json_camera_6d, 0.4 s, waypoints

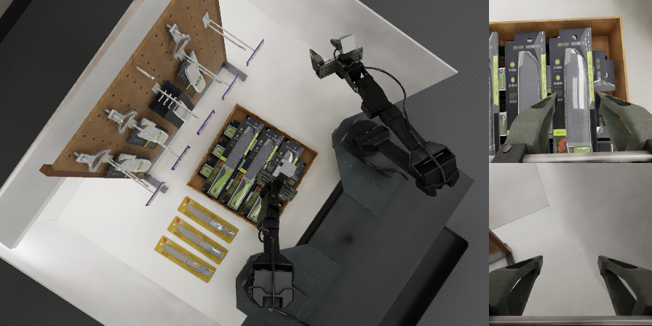R 247 -362 1184, -41 -69 60, 89 -44 12, 69. L 126 37 1344, 25 -38 89, 85 53 -1, 53. Camera 1436, 0 -5 -100
{"right": {"position": [0.247, -0.362, 1.184], "rotation": [-0.181, -0.579, -0.795, 0.892, -0.438, 0.115], "gripper": 0.069}, "left": {"position": [0.126, 0.037, 1.344], "rotation": [0.468, -0.755, -0.459, 0.847, 0.532, -0.012], "gripper": 0.053}}

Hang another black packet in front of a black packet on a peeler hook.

{"right": {"position": [0.247, -0.361, 1.184], "rotation": [-0.180, -0.579, -0.795, 0.892, -0.438, 0.116], "gripper": 0.069}, "left": {"position": [0.129, 0.041, 1.383], "rotation": [0.404, -0.766, -0.500, 0.853, 0.513, -0.097], "gripper": 0.054}}
